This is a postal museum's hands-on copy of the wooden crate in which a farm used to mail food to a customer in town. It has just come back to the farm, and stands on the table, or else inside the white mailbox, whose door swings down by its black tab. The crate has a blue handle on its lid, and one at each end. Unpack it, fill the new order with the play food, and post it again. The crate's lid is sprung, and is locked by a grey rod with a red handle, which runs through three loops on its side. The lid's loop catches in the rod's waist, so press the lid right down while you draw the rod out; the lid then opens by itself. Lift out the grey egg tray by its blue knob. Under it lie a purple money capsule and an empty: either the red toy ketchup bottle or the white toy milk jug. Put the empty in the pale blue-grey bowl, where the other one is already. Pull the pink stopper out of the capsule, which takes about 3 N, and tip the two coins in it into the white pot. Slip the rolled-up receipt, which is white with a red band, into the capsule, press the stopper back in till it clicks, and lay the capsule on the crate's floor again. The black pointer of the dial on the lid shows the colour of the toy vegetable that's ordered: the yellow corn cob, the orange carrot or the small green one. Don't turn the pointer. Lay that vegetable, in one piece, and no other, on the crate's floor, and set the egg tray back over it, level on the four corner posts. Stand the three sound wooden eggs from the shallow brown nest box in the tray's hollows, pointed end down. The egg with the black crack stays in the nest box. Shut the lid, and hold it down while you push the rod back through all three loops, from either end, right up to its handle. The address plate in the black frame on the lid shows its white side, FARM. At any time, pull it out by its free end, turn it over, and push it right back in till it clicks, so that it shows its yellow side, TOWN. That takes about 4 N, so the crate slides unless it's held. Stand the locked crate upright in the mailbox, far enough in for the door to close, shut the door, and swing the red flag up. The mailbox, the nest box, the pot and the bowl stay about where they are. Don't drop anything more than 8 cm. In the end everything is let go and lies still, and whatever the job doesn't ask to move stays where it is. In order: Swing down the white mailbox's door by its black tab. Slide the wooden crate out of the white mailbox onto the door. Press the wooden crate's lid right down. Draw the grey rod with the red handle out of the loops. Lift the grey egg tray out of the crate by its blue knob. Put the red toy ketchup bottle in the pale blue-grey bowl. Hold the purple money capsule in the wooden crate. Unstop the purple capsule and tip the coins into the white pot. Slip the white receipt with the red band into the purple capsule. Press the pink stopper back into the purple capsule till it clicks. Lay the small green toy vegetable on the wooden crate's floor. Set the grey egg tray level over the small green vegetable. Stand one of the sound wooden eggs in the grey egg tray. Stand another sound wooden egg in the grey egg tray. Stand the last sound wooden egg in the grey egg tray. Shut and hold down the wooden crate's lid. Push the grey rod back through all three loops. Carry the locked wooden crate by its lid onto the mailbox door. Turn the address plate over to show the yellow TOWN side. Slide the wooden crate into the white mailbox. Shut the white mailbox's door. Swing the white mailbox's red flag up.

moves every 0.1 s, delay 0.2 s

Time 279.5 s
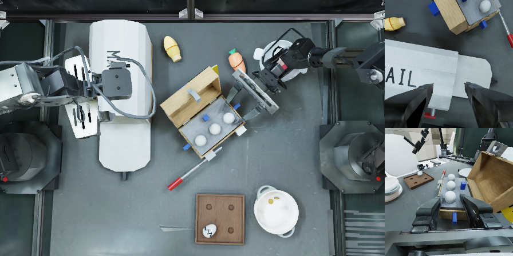C583 R526694281430519431430500571043 L457656283530595504482501598041

R506469504501500499500
R502471499503501497500
R497472494505501494500
R491476486508501490500
R485478477511500488500
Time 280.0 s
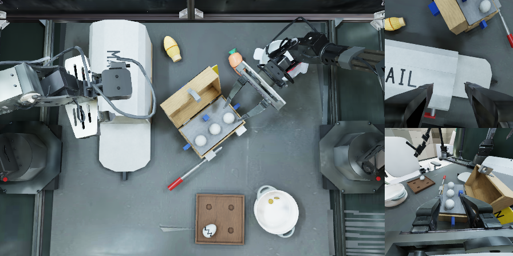C583 R527683282430522432430500571043 L457656283530595504482501598041

R481483473513500486500
R480487473514500485500
R479491476516500485500
R479493478517501485500
R478494480517501485496
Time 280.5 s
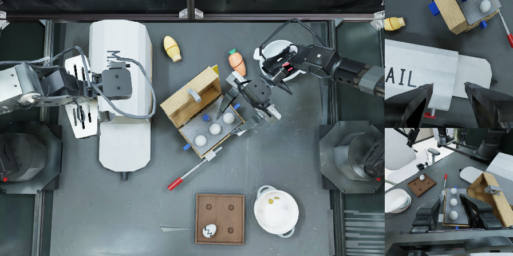C583 R519675270438550439431504573043 L457656283530595504482501598041

R478495480517500486500
R478496481517500486500 L510504506498496502494
R478496481518500486500 L521508513496492504494
R479496483516500488500 L529511518495489506487
R481497485514499490500 L532512521494487506490
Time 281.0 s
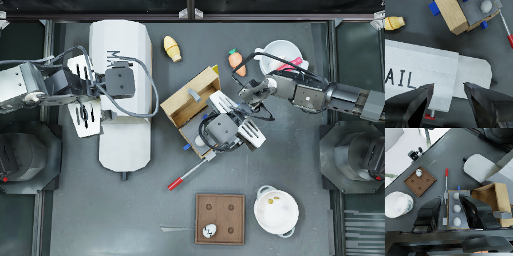C583 R512675261452574452434506575040 L459658284528596504480502598038

R483498489512500491500 L531510520494488505494
R484498489512500491500 L531510520494488506489
R483499487512500490500 L532510520494487506489
R483498487511500492500 L530509519494488506494
R482499485512500491495 L530508520494488505492
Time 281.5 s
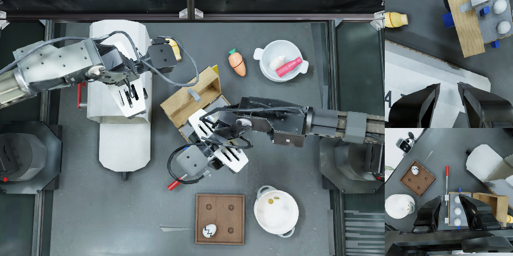C583 R506675254468589467435504576040 L473664292517599498462508592020

R480500484513500489495 L531508521494488505492
R483499486510500492500 L524504516496490504500
R482502484511500491500 L521503514496491504500
R479505484513501489500 L523502514496491503500
R478513478515501487500 L520508513497492503491
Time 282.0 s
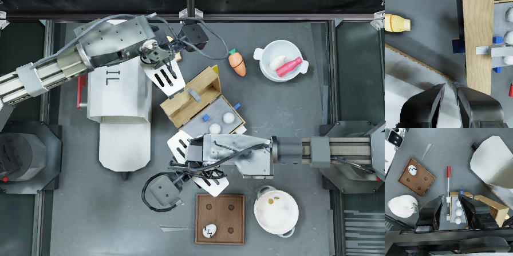C583 R500677246484597482436504577035 L485670300507599492446511583009

R477517476515500487500 L516511512498494502491
R483510483510500492500 L510506508499496500500
R486510488508500495500 L505506504
R486510492507501497500 L502507503
R487512492507501497500 L500509502
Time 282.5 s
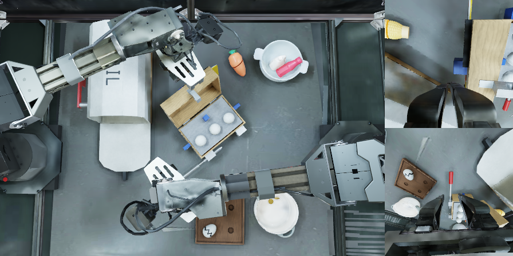C583 R493686237506600501437503577035 L493677304503599487438512578000

R489506492505501498500 L499506501
R492504494 L498503500
R493504498 L498501500
R494503500501501503500
R494503500501501503500 L498499500
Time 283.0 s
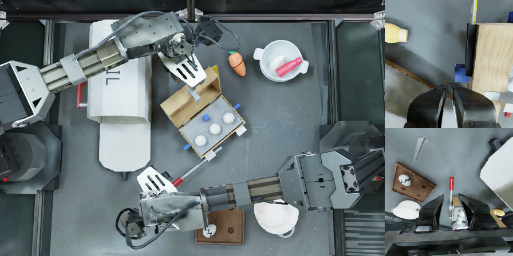C583 R491692235513599507437502578035 L493681304504599488437512577000

R496503500 L498499500
R497502499 L498498500
R497503499 L499497500
R498504499 L499495500
R498502499 L498496500
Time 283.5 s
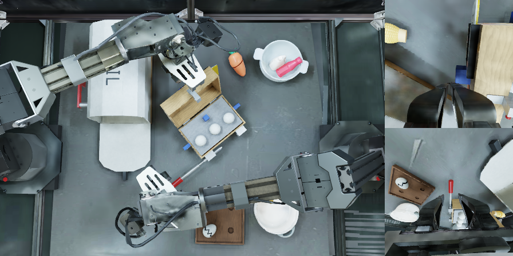C583 R490695235512599508438501578035 L493683304504599488437512577000

R498499499 L498495500
R498498499 L499495500
R498497499 L498495500
R498496499 L498495500
R497496499 L498495500
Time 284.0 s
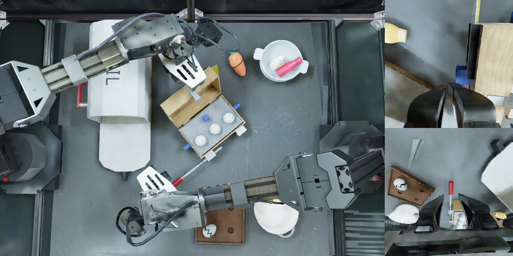C583 R490697235512599508438501578035 L493683304504599488437512577000

R497495499 L498494500
R498496499 L498494500
R497496499 L499494500
R497495499 L499494500
R497495499 L499494500
R497495499 L499494500
R497495499 L499494500
R497495499 L499494500
R498496499 L499494500
R498496500 L499494500
R498495500 L499494500
R498495500 L499494500
R499496500 L499494500
R499496500 L499494500
R499495500 L499494500
R499495500 L499494500
R499495500 L499494500
R499496500 L499494500
R499495500 L499494500
R499496500 L499494500
R499496499 L504491493
R499496499 L510487486
R499497500 L516484480
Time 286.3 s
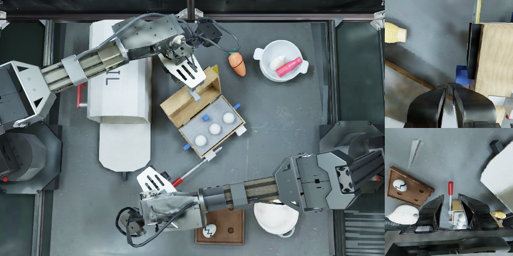C583 R490697235511599508438500578035 L493683304504599487437512577000

R499497500 L521483475
R500498500 L522485473
R500498500 L523487471
R499497500 L524488468
R499497500 L525490466
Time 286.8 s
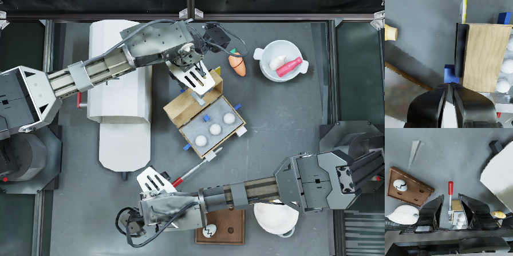C583 R490697235511599508438500578035 L498679299504599488435512575000

R500498500 L525491465
R500498500 L524491466
R499497500 L526493463
R499497500 L527496461
R500498500 L528502460
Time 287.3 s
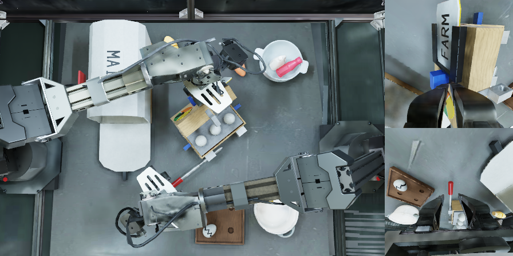C583 R490697235511599508438500578035 L508678287503599488435511575000

R500498500 L527505460
R499497500 L518502471
R499497500 L516502474
R500498500 L515503477
R500498500 L512501481
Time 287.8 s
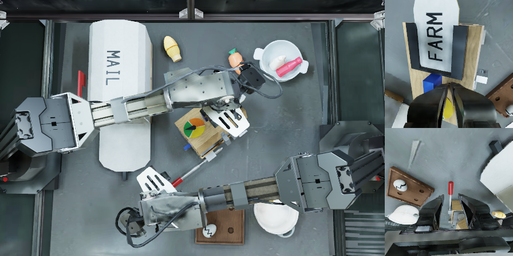C583 R490697235511599508438500578035 L516681277503599488436511576000

R499497500 L509501484
R499497500 L508501486
R500498500 L507503489
R500498500 L506504490
R499497500 L505500493
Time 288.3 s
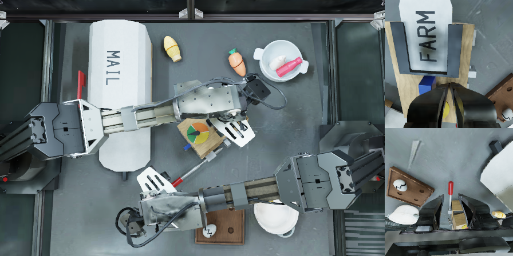C583 R490697235511599508438500578035 L520686272503599488437511576000

R499497500 L502502493
R500498500 L502502493
R500498500 L502503494
R499497500 L501503494
R499497500 L501504494
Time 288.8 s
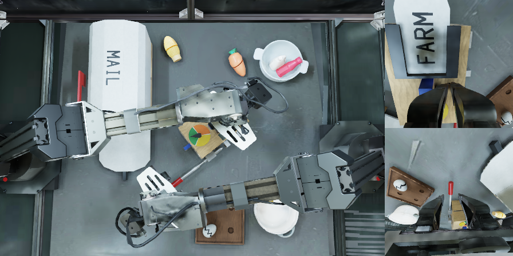C583 R490697235511599508438500578035 L521688271504599488437512577000

R500498500 L500503495
R500498500 L500502495
R499497500 L500501495
R499497500 L500502495
R500498500 L500502495
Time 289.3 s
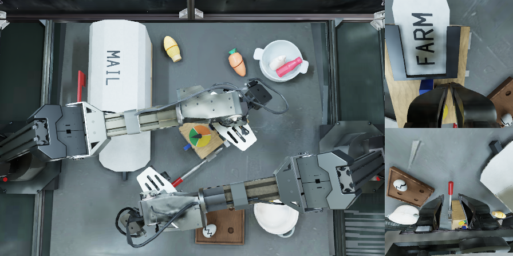C583 R490697235511599508438500578035 L522689270505599488437513577000

R500498500 L500502495
R499497500 L500502495
R499497500 L500502495
R500498500 L500502495
R500498500 L499502495
R499497500 L499502495
R499497500 L500502495
R500498500 L500502495
R500498500 L500502495
R499497500 L499502495
R499497500 L499502495
R500498500 L500502495
R500498500 L500502495
R499497500 L500502495
R499497500 L499502495
R500498500 L499502495
R500498500 L500502495
R499497500 L500502495
R499497500 L500502495
R500498500 L499502495
R498505499 L499502495
R496511498 L500502495
R496518498500501500500 L500502495
R498522499 L500502495
R499518500 L499502495
R500517500 L499502495
R502517500 L500502495
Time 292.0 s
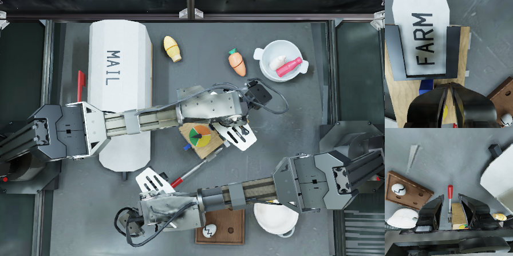C583 R488700234508599508439499579035 L522689270505599488437513577000

R503518501 L500502495
R503518501 L500502495
R503515501 L499502495
R503514501 L499502495
R503515501 L500502495
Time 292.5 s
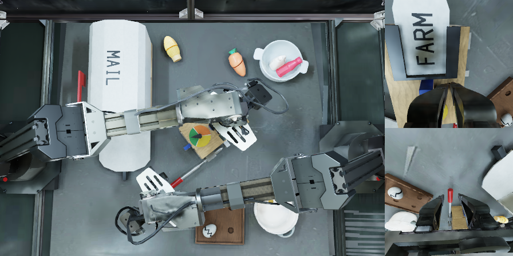C583 R488703234508599508439499579035 L522689270505599488437513577000

R503514501 L500502495
R502511501 L500502495
R503510501 L499502495
R503509501 L499502495
R503509501 L500502495
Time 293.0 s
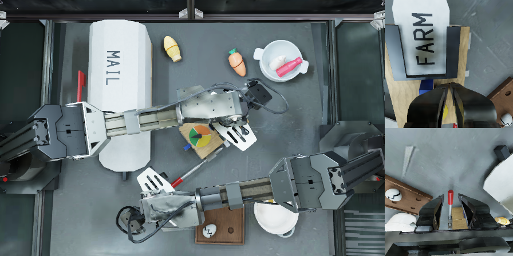C583 R488705234508599508439499579035 L522689270505599488437513577000

R502509501 L500502495
R502508501 L500502495
R502508501 L499502495
R502508501 L499502495
R502508501 L500502495
R502508501 L500502495
R502508501 L500502495
R502506501 L499502495
R501503500 L499502495
L500502495
L500502495
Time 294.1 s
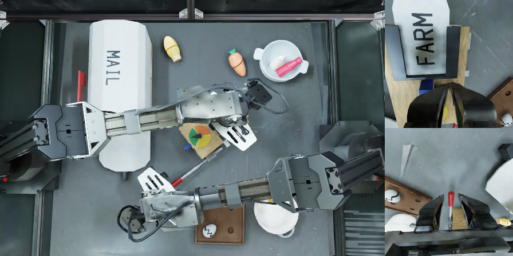C583 R488707234510599508439500579035 L522689270505599488437513577000

L500502495
L499502495
L499502495
L500502495
L500502495
R500500500500500500474 L500502495
R500500500500500500474 L499502495
R500500500500500500486 L499502495
R500500500500500500495 L500502495
R500500500500500500495 L500502495
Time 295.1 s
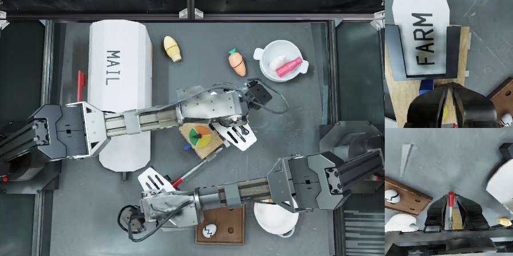C583 R488707234510599508439500579015 L522689270505599488437513577000

R500500500500500500495 L500502495
L499502495
L499502495
L500502495
L500502495
L500502495
L499502495
L499502495
L500502495
R501497500 L500502495
R501494500 L500502495
R502494500 L500502495
R504493502 L499502495
R505493504 L499502495
R505492505 L500502495
R505493506 L499502495
R506493508 L499502495
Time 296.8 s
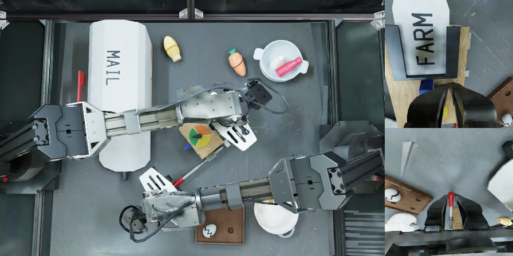C583 R490707234511599508438500579015 L522689270505599488437513577000

R505493508 L499502495
R506493508 L499501495
R506493509 L499502495
R505493508 L499502495
R505494509 L499502495
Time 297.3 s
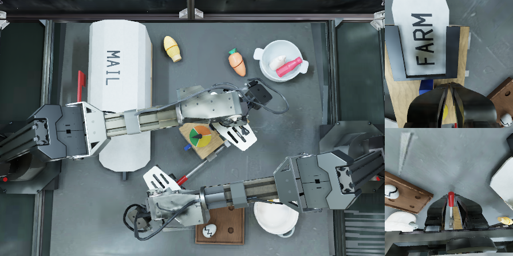C583 R492707235511599509438500578015 L522689270506599488437513577000

R507495510 L499502495
R507495510 L499502495
R507496512 L498502495
R507496512 L497502495
R506496511 L498501495
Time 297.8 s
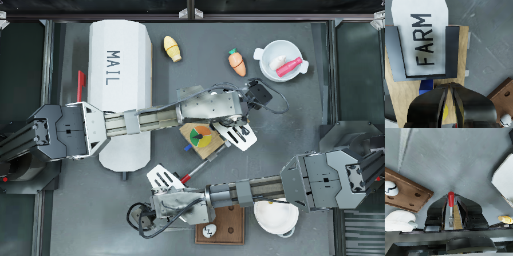C583 R494706236510599508438500578015 L522689270506599488437513576000

R506496511 L498501495
R507496511 L498501495
R507496512 L498501495
R507496512 L498501495
R507497511 L498501495
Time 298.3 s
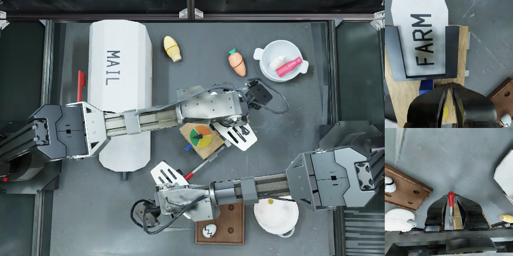C583 R496706238510599508438500578015 L522689270506599488437513576000

R507497511 L498501495
R507497510 L498501495
R507497511 L498501495
R506497510 L498501495
R506497510 L498501495
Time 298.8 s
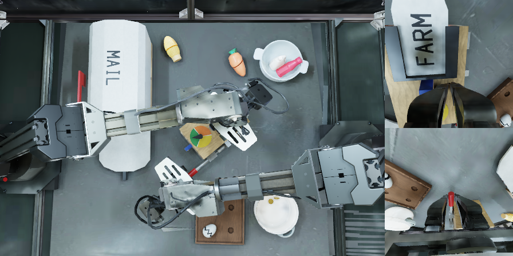C583 R499706241510599508438500579015 L522689270506599488437513576000

R507497511 L498501495
R507497509 L498501495
R506497509 L498501495
R506497510 L498501495
R506497509 L498501495
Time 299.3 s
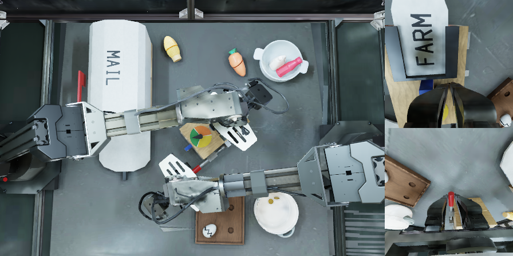C583 R502706243510599508438500579015 L522689270506599488437513576000

R507497509 L498501495
R507497510 L498501495
R506497509 L498501495
R506497509 L498501495
R507498509 L498501495
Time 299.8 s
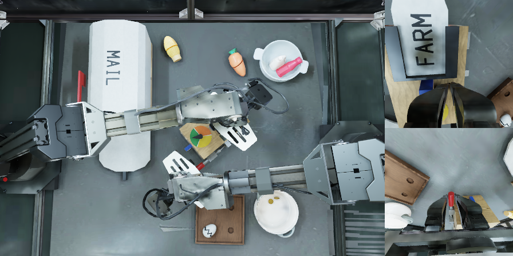C583 R504706245510599508438500579015 L522689270506599488437513576000

R506498509 L498501495
R506498509 L498501495
R507498509 L498501495
R505497508 L498501495
R503497506 L498501495
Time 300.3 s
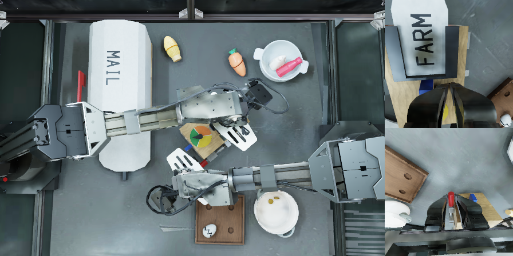C583 R506706247510599508438500579015 L522689270506599488437513576000

R501497505 L498501495
R501498505 L498501495
R501498505 L498501495
R501498505 L498501495
R501498505 L498501495
R501498505 L498501495
R501498505 L498501495
R501498505 L498501495
R501498504 L498501495
R501498504 L498501495
R500498503 L498501495
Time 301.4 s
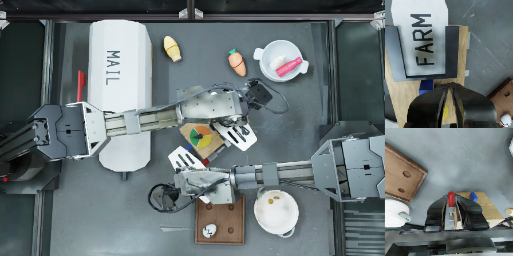C583 R507705247510599508438500579015 L522689270506599488437513576000

R500498503 L498501495
R500498503 L498501495
R500499503 L498501495
R500499503 L498501495
R500499503 L498501495
R500499503 L498501495
R500499503 L498501495
R500499503 L498501495
R500499503 L498501495
R501500503 L498501495
R501500503 L498501495
R501500503 L498501495
R500500502 L498501495
R499500501 L498501495
R499500501500501500515 L499492496500501501514
R499499501500501500515 L499483497500501501506
R497491494500500500510 L499475498
R495482482 L501469501
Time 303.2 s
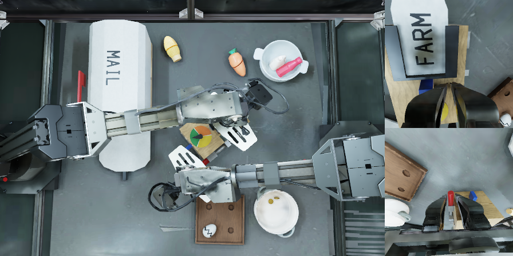C583 R507705249511599508439500579023 L522689270505599487437513577005

R496474476500495504500 L502469503502499498506
R499470471501490508500 L501473505503499498507
R504474473502484511500 L498481508505499497515
R510481477502481512500 L496486510506499496512
R512486482502479512500 L495487512508499495518
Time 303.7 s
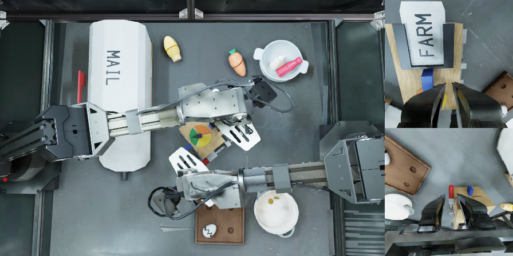C583 R508695245505599511434495575029 L521681271503599490437510577013

R513489485502479512500 L494484512509499494513
R513491485503479512500 L494488513509499495517
R513492485503479512500 L494490510508500495511
R513492485502479512500 L496496506505500496507
R513493485502479512500 L498500502503500496500
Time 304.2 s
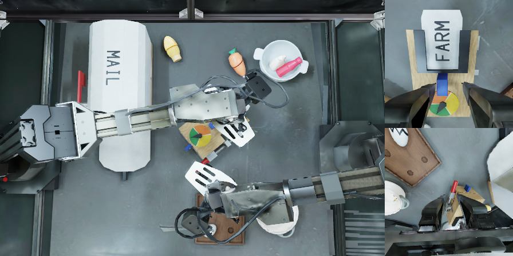C583 R514688242483598514418478552029 L519683276506600500436504577040

R513493485502479512500 L500502499502501497500
R513495485502479511500 L501503499501501497500
R508498486501486507500 L500497499
R507500486501487507500 L500495498
R508500487501487506500 L501493498
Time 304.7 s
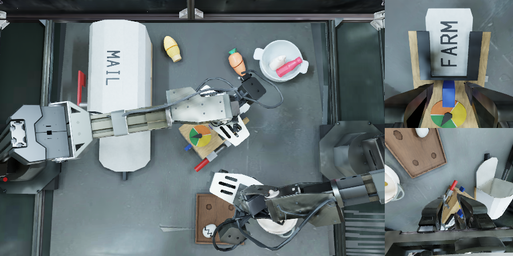C583 R519683241464593511412463529029 L518688277507600502436503577041

R508499486501487507500 L501493498
R505502487500490504500 L500493499
R505503487500491504500 L500493499
R505502488501491504500 L500492499
R506502487501490504500 L500492499
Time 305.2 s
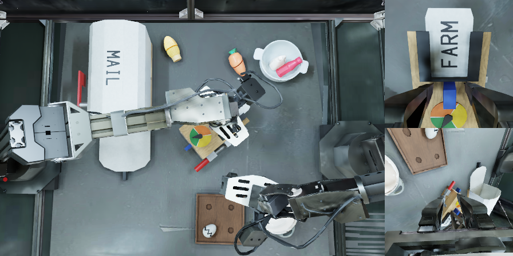C583 R522680239454588507413453516029 L519689277508600502436504577041

R504504488501492503500 L500492499
R503505488500493502500 L500492499
R503505488500493502500 L500493499
R502505488500495501500 L500494499
R501507489500496499500 L500495499
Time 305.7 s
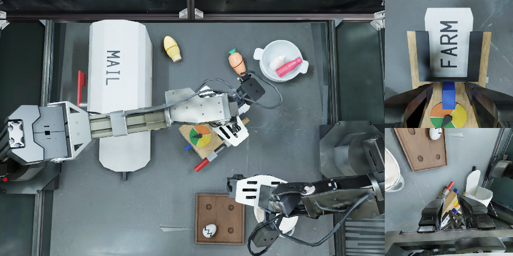C583 R525678239447585504416447507029 L518689277509600502436504577041

R500507489499497498500 L501494499
R500507489499498498500 L501494499
R500508490 L501494499
R500507490 L501494499
R499507490 L501494499
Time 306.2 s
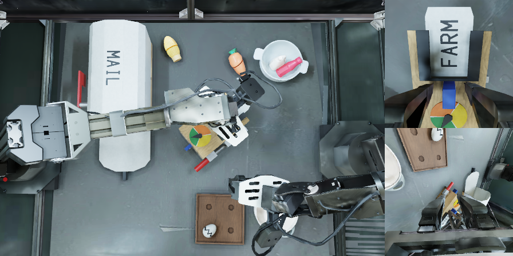C583 R525678238447584504416446505029 L518689277509600502436504577041

R499507490 L501494499
R499507490 L501494499
R499507490 L501494499
R499507490 L501494499
R499507490 L501494499
R499507490 L501494499
R499505491 L501494499
R499502494 L501494499
R498500496 L501495499
R498500497 L501498498
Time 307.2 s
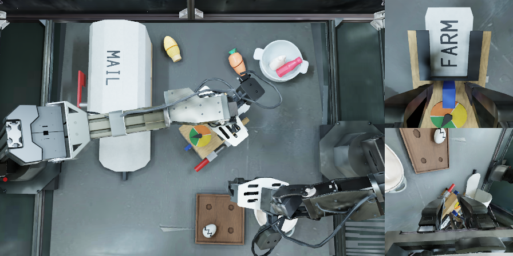C583 R525680237448585503415448504029 L518688277509600503436504577041

R498500497
R498499497
R498499497
R498499497
R498499497
R498499497
R499499498
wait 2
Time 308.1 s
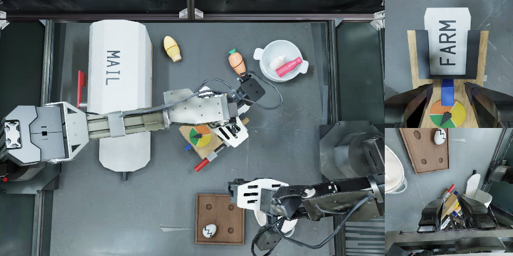C583 R525680236448585503415448504029 L518687277509600503437504577041

hold
L501499501500499500460
L501499501500500500460
L500500500500500500473
L500501500500500500485
L500501500500500500485
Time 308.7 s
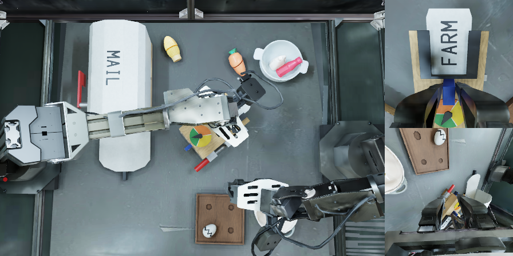C583 R525680236448585502415448504029 L518687277509600503437504577016

L500501500500500500485
L500491500
L500480500
L500474500
L500471499
L495473497500501498490
L490474494500502498490
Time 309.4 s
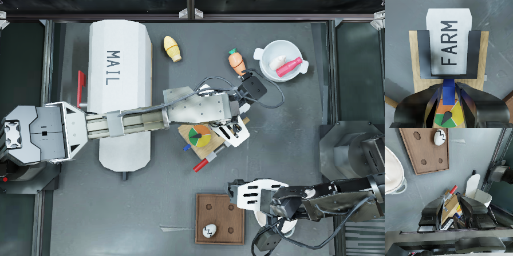C583 R525680236448585502415448504029 L518682277508600503437503577016

L482479490501504498490
L474485487501505499490
L468491483501507499490
L464493482500508499490
L462494482500508499490
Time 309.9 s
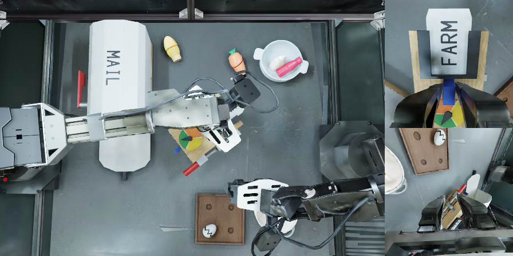C583 R525680236448585502415448504029 L509676273508600503441502580016

L462495482500507499490
L461498482501507499490
L461498481501508499490
L473500487500506500490
R496500503499498504500 L473501487500505500490
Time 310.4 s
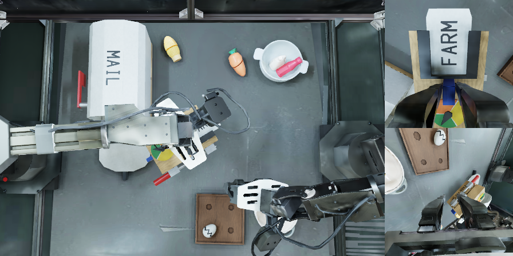C583 R525680236448585502415448504029 L494674265509600503449502586016

R491500506498497508500 L469502486500506501490
R490502510498496510500 L463501484501507501490
R494503510499497506500 L474502487500506501490
R492503512499497508500 L473503487500506501490
R489503514498496511500 L469504486500506501490
